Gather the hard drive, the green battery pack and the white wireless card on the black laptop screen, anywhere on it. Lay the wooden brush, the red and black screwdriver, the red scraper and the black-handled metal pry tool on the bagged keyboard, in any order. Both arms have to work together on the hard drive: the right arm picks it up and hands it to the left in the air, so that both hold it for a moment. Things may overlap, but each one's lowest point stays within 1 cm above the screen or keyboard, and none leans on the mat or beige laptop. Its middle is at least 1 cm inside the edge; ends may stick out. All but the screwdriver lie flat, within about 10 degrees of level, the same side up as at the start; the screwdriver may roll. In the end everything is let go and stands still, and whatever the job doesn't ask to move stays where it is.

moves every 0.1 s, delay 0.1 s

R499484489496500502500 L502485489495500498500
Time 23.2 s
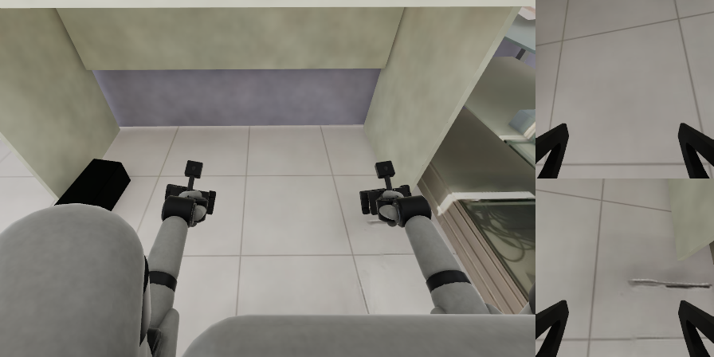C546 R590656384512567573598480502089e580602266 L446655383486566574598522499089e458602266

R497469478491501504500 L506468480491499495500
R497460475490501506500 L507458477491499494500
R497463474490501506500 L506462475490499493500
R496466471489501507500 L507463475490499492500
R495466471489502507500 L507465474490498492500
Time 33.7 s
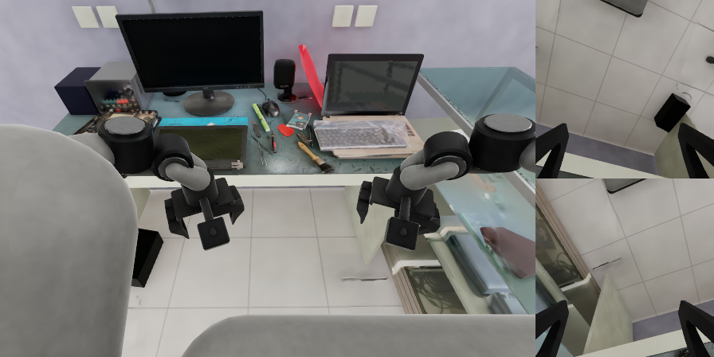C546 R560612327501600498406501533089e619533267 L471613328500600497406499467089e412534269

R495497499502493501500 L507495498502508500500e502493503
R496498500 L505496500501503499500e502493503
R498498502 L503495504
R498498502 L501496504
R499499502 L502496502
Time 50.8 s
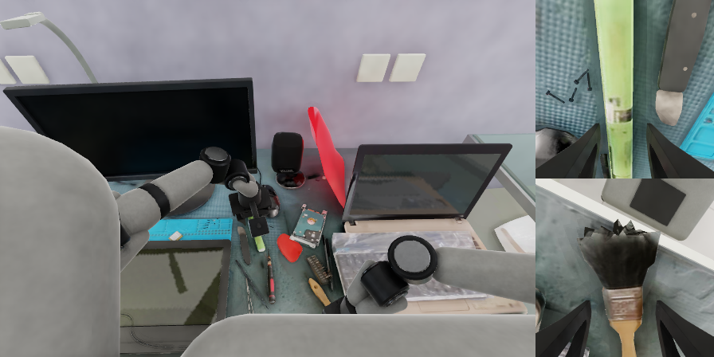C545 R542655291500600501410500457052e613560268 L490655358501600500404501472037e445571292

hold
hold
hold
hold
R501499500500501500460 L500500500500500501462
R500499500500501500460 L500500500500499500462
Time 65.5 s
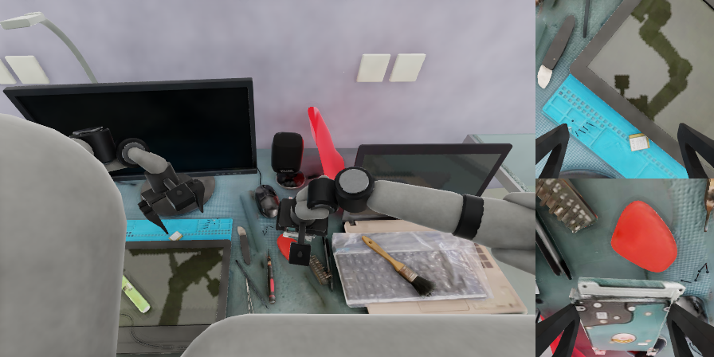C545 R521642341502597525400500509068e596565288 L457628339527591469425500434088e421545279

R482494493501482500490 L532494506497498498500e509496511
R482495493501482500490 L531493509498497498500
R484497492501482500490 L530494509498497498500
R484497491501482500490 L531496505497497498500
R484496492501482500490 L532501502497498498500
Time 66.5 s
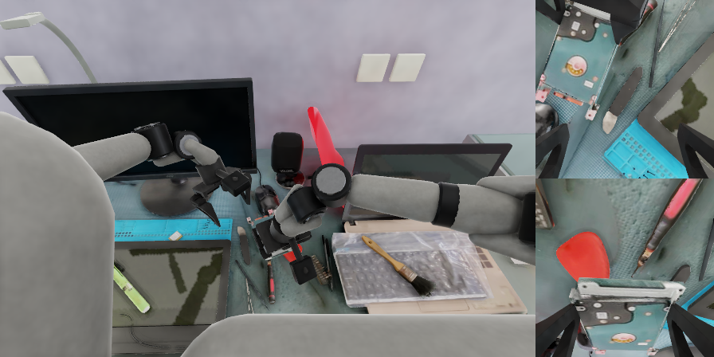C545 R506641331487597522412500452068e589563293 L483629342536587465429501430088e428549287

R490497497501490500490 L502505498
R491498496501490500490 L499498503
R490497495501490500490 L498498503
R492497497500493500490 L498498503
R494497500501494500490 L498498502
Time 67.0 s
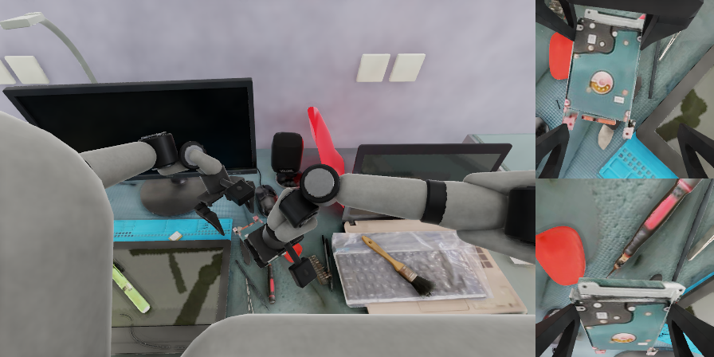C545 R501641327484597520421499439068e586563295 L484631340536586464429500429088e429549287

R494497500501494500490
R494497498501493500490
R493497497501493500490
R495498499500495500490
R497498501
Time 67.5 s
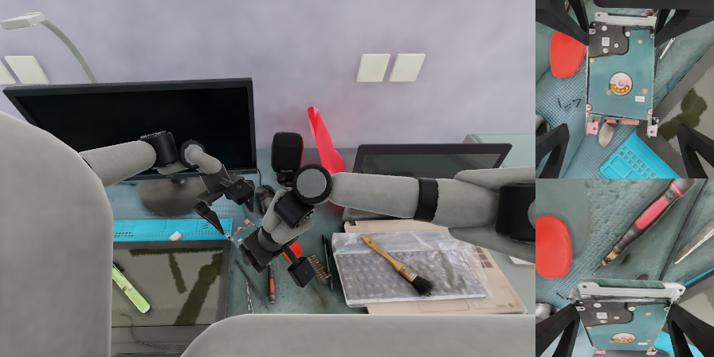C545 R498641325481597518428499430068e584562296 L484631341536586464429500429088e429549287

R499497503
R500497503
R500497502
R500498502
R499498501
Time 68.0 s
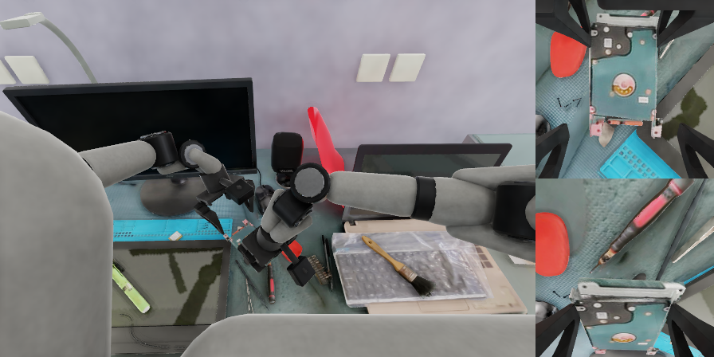C545 R498640326481596518429500430068e584562296 L484631341536586464429500429088e429550287

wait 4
L503507497
L506512495500501500500
L507512494
L507511493
L504513492
L504512492
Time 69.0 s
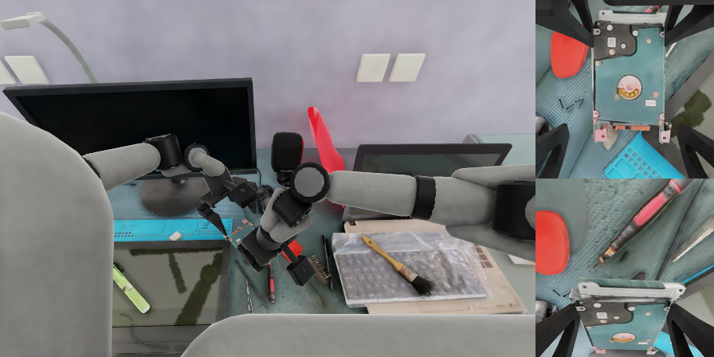C545 R498640326481596518429500430068e583562297 L485634341535587466429501430088e430551288

L505510493
L505509494
L504509494
L504510493
L503508493
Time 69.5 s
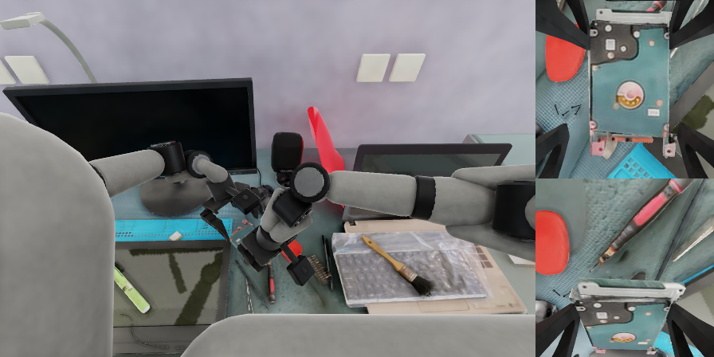C545 R498640326481596518429500430068e583562297 L487637340535587466429501430088e431552288

L502505494
L501503496
L501503496
L501503496
L501503496
L501502497
L501501498
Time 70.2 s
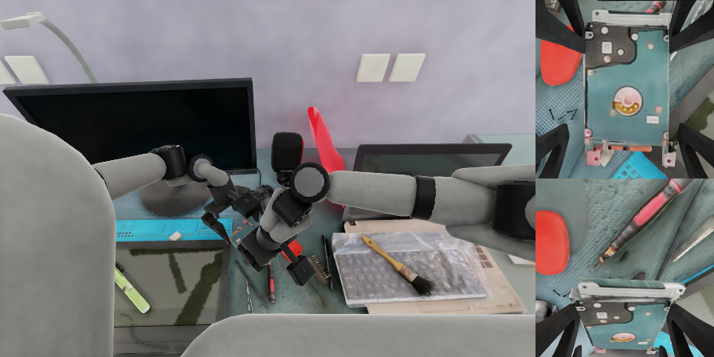C545 R498640326481596518429500430068e583562297 L487639338535587465429501430088e431553288

hold
hold
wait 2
L500499500500501500460
L500499500500501500460
L500499500500500500460
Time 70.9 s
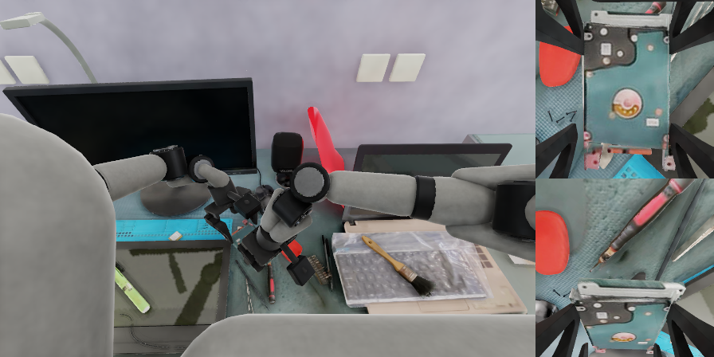C545 R498640326482596519429500430068e583562297 L487639338535587465429500430066e431553288

L500499500500500500460
L500499500500500499460
L500499500500500499460
hold
hold
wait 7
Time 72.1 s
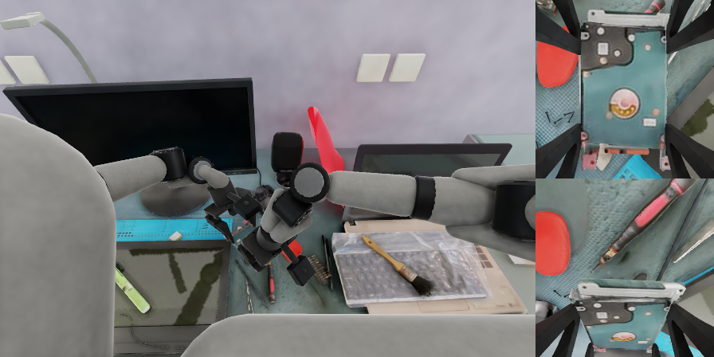C545 R498640326482597519429500430068e583562297 L487639338536586464429500430066e431554288

hold
hold
L501498501
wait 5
R501500500500500500515
R500500500500500500515
R500499500500500500513
hold
hold
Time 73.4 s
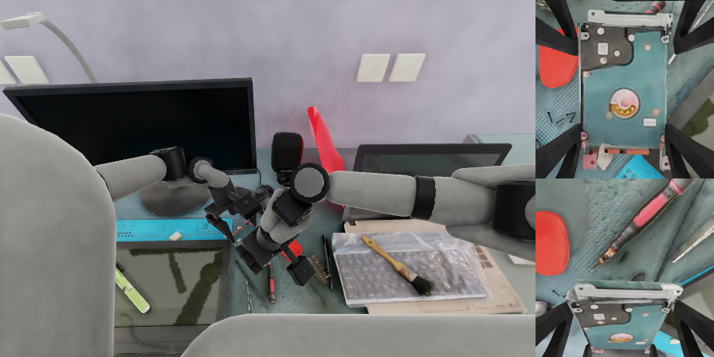C545 R498640326481597518429500430081e584561296 L487639338536586465428501430066e431554288

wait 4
R506490495
R511480489
R512479490499507498500 L489500508
R511487493498513496500 L479500517
R507495494496515496500 L469499512
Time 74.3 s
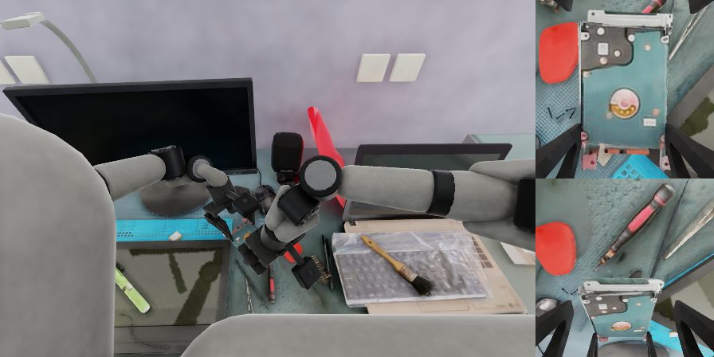C545 R502634322485597517423499437081e588559296 L484639342536586465429501430066e431554288

R504499495495516496500 L466500500500499500490
R503501497495517496500 L466501488
R503503496495517497500 L463500484499498501490
R502504495494517497500 L464499481500497501490
R502504493494517497500 L469499479
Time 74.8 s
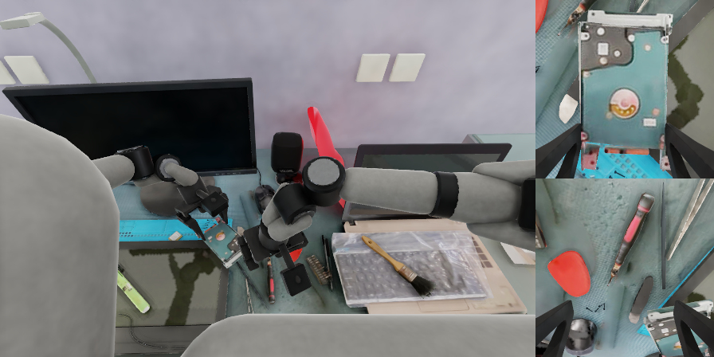C545 R503634320495599511407499463081e588559295 L466639338535587466431500428066e427551284

R502503494494517498500 L469500477500499499490
R502503493493517499500 L468500476499498499490
R501511493494515499500 L468500476
R502520496495513499500e497507498 L470501477500498500490
R501528497497508499500e494507499 L472505479500498500490
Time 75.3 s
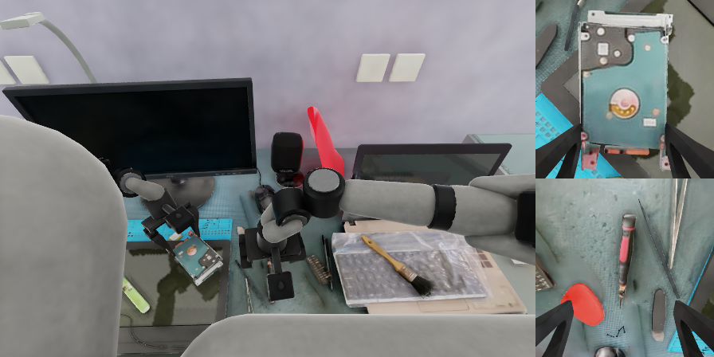C545 R504639318499600502400500490081e588563293 L451640328537587468433500425066e420547277

R500528498 L476509480499499499490
R497519499 L482509485
R498513499 L489511491500499500490
R499510500 L493511497
R499509500 L495511497
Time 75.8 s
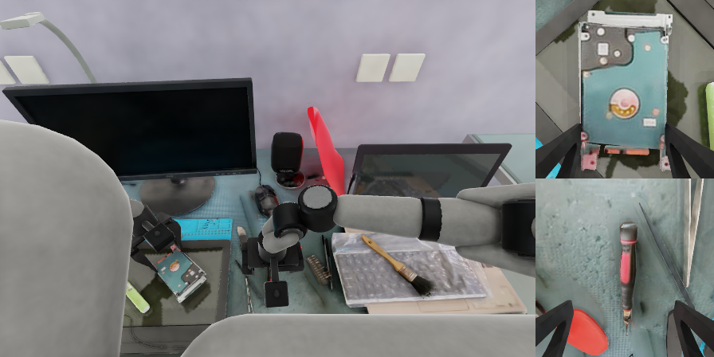C545 R504647318500600501400500494081e586566293 L444644322538587467435500424066e418547274

R499507499 L498510497
R499506498 L501507498
R499505498 L500505499
R500504498 L499505499
R500502498 L499506499
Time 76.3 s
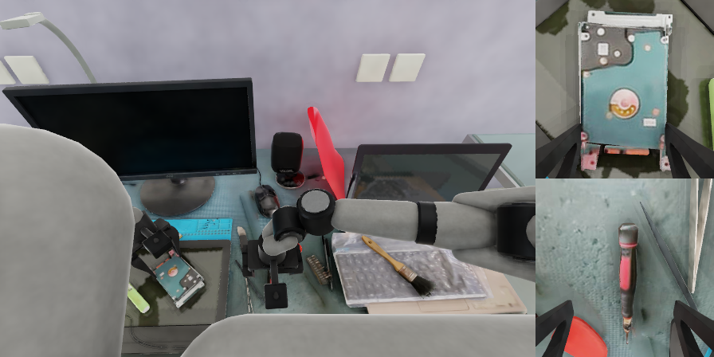C545 R504650318500600501400500494081e585568293 L442649321537587467435500424066e419550274

L501506499
L501504500
hold
hold
hold
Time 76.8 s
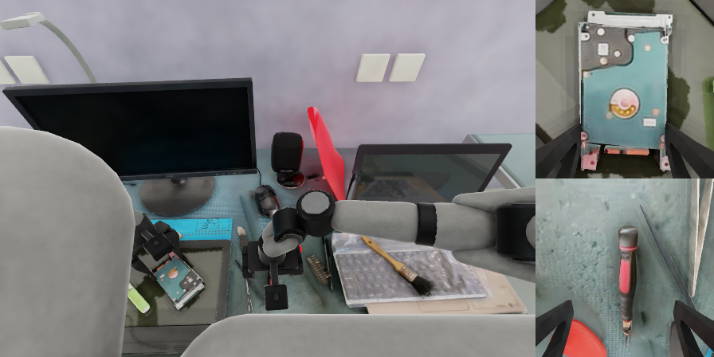C545 R504651317500600501400500494081e585568293 L442651321538587467435500424066e420552275

hold
R499503499500500501460
R499507499499500501460
R499508497499500500465
R499507498500501500485
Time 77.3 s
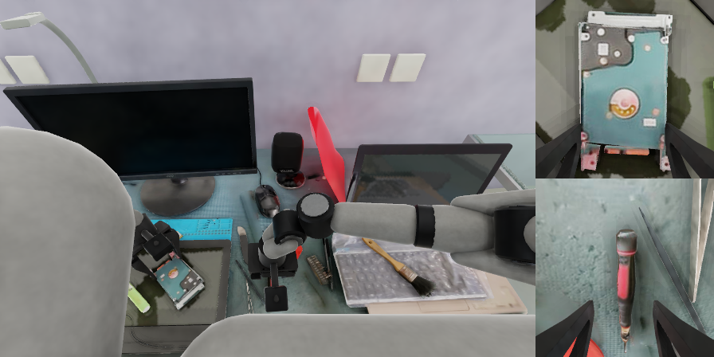C545 R504653317499600500400499494034e585569292 L442651321538587467434500425066e420552275

R498504498
R499505499
R500506501
R500504501
hold
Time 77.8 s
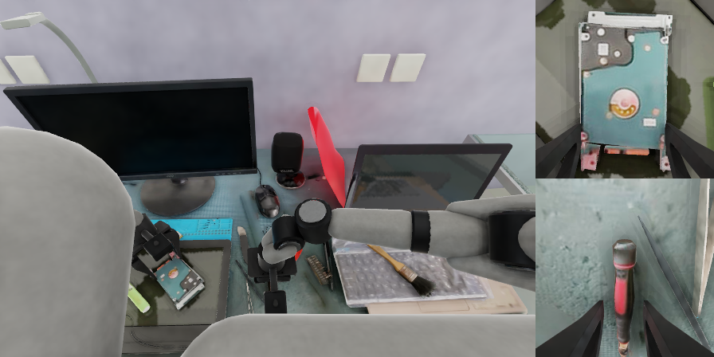C545 R504656316499600500400499494031e584570292 L442651321538587468434500425066e420552275

hold
hold
hold
R499499501500500500469 L501500499500500500514
R499499501500500500469 L501500499500500500514
R500499500500500500483 L501499499500500500513
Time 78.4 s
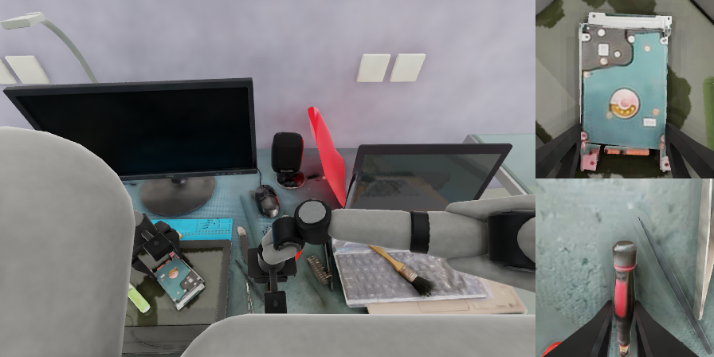C545 R503656316499600500400499494015e584571292 L443651321538587468434501425076e420552275

R501499501500500500486 L499498500
R500499500500500500486 L498497501
R500499500500500500486 L499497501
L499498500
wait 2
L499486500
L500473501
R500494500 L496468511504506504500
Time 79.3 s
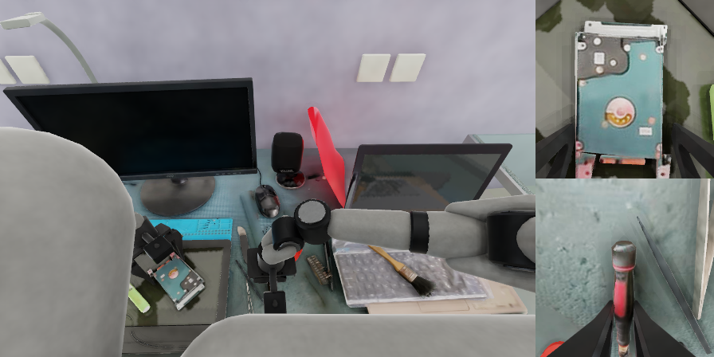C545 R503656316499600500400499494015e584570292 L444648319538586465434499425078e419550274

R500489500 L493469520508511507500
R501477500 L496481523509514508500
R502467502 L497492522509515507500
R510465503501498500490 L500496523509516506500
R518469505 L502497522509517506500
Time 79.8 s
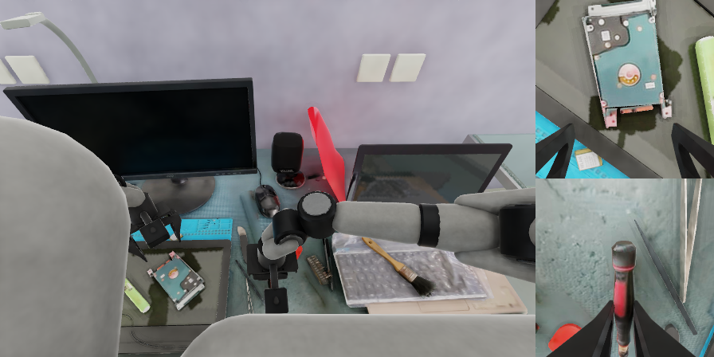C545 R504646315498600499400498492015e588566292 L440641328519594472419499442078e419545275

R529478506501497498490 L502496524511516505500
R534484505501496498490 L502495525512516504500
R536491503500495499490 L502496523511517503500
R535494504500496500490 L502497522510516503500
R535496504501496500490 L503499521511516502500
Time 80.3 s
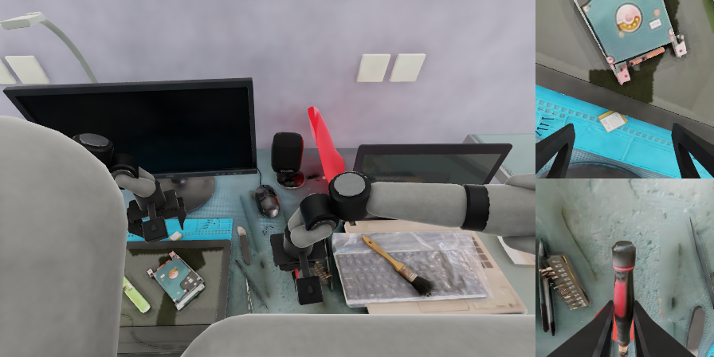C545 R520640316500600499401500486015e598556289 L439639341503599488406499466078e421548279

R535496504501495500490 L503503520511516501500
R535496505501495500490 L503519511506512500500
R535496506501496500490 L504531504503507500500
R535496505501496500490 L506532498500503499500
R535496504501495500490 L504526496
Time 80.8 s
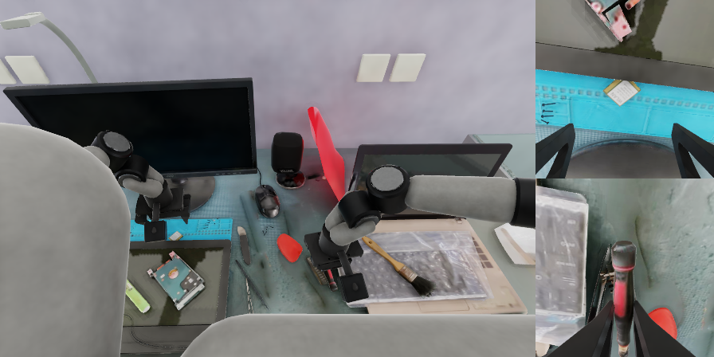C545 R537640317500600499403499477015e606548284 L439648347500600500401500484078e423554280

R535496504501495500490 L501512500
R535496505501495500490 L502503501
R535496505501496500490 L501499502
R536497505501496499490
R536497504501496499490
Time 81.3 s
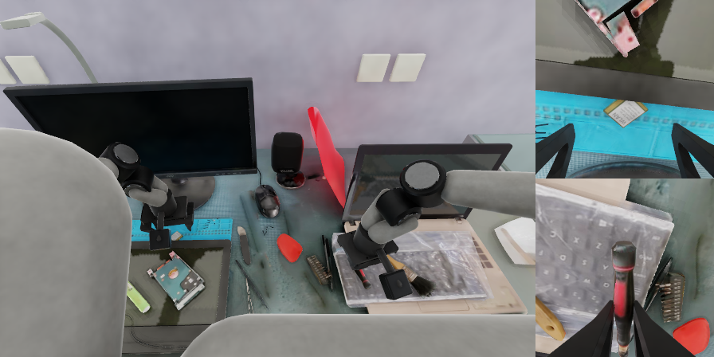C545 R554640317499600500405499468015e611542278 L440651348500600500401500483078e424558281

R537497504500496500490
R538498504500496499490
R538499504500496499490
R536500501500496500490
R538500501500496499490
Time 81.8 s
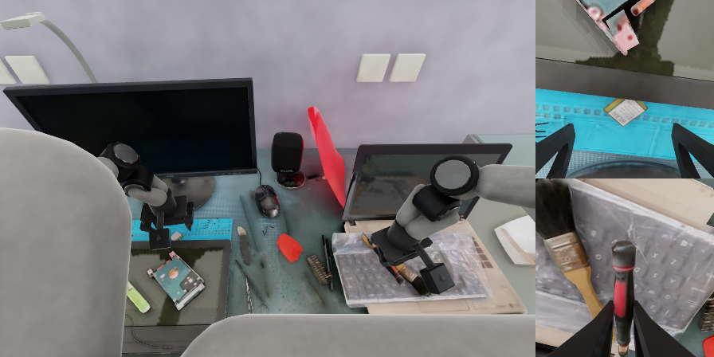C545 R571639320498600501408499460015e615538273 L440651348501600500401501484078e425558281

R539500500500496499490
R537499501500496499490
R537500501499497499490
R537500501499497499490
R535503501500496500490
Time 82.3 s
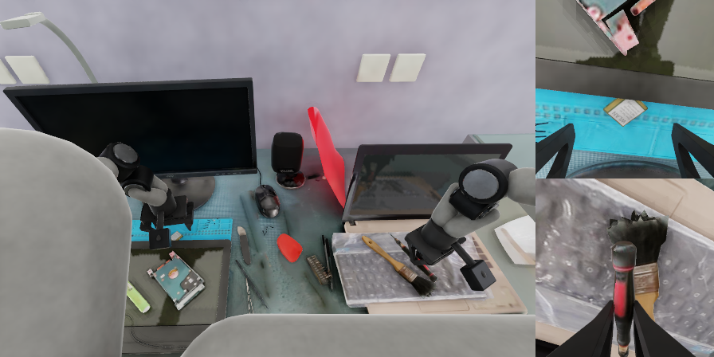C545 R589640320499600500412499453015e617535269 L440651348501600500401501484078e425558281

R530505501500497500490
R523505501500498500490
R513507501
R509509502
R507510501
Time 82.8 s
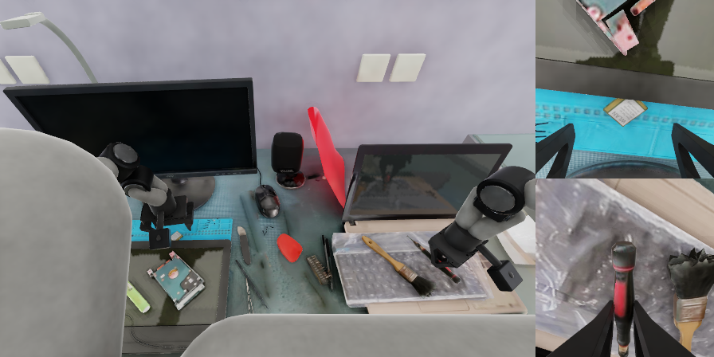C545 R600643320500600499414499450015e618536267 L440651348501600500401501484078e425558281

R505507502500499500490
R503506502
R503504502
R501505501
R500506502
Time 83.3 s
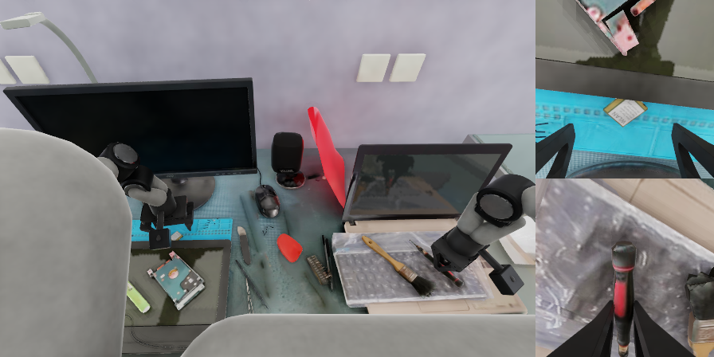C545 R602647320500600499414499449015e618538268 L440651348501600500401501484078e425558281

R499507502e495498507
R499503502e496496506
R499498504
R499499502
R499499502
